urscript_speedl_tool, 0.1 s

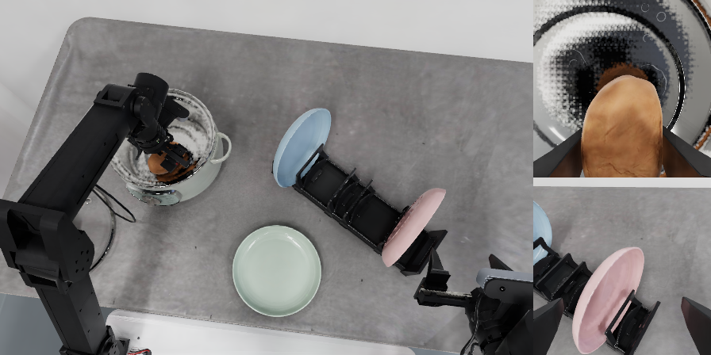R 305 545 49, 10 58 81, 99 0 -12, 88. L -228 742 297, 2 100 2, 80 -1 -60, 50. Camera 821, 0 95 32, 100 0 0

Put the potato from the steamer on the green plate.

speedl(in_tool([0.000, 0.000, 0.000, 0.00, 0.00, 0.00]), a=5) # right
rq_move(2) # right
speedl(in_tool([0.005, -0.001, -0.069, 0.02, 0.03, 0.00]), a=5) # left
rq_move(233) # left
